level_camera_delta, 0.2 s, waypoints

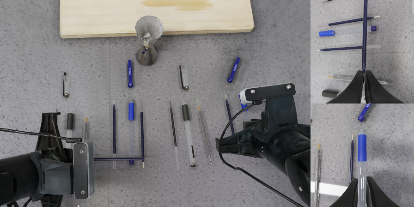R 202 664 173, -9 88 47, 99 1 17, 9. L -81 661 113, 49 81 32, 3 35 -94, 1. Camera 718, 5 95 30, 100 -6 0

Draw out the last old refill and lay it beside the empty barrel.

R507528506499503498491 L500500500500500500499
